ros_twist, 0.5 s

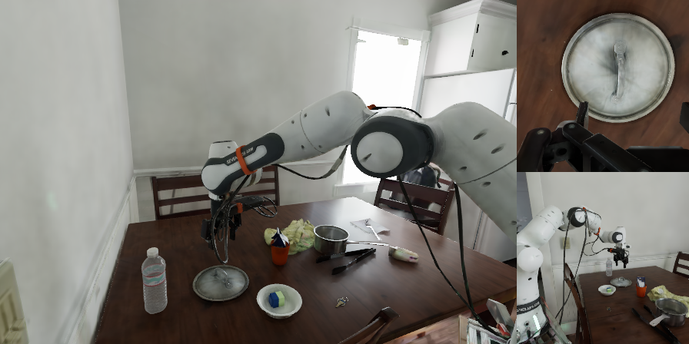R 746 27 152, 0 0 -100, 8 100 0, 84. Camera 189 564 582, 59 -77 -23, -79 -61 3

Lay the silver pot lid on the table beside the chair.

finished: true
